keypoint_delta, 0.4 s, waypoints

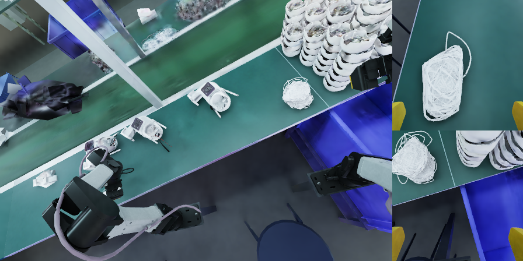R 352 471 291, -3 92 38, 100 0 8, 93. L -609 662 57, -66 70 -29, -44 -5 89, 93. Camera 719, -27 89 37, 96 29 0

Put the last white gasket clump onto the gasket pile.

R499500501498501499507500499 L508506491498502494503489486
